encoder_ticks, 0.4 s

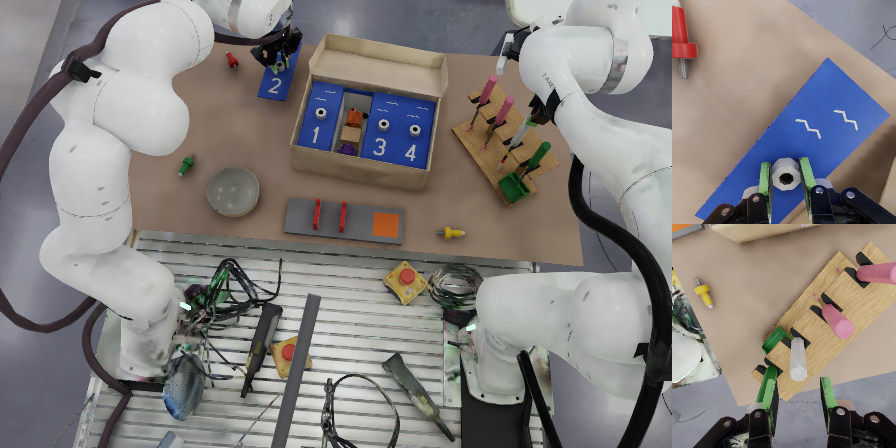R joints 6 -32 -5 -135 -1 104 -73, 389 -397 268, 0 1 -100, 98 -21 0, 41. L joints -21 24 0 -98 2 123 -58, 622 171 67, -1 0 -100, 62 -79 0, 25. Camera -248 -25 1162, 37 1 -93, 8 -100 1
2116,1679,1996,509,2032,3235,1215,41,1814,2321,2046,935,2069,3452,1384,25

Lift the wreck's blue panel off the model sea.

2116,1679,1996,509,2032,3235,1215,40,1814,2338,2046,919,2069,3487,1383,0
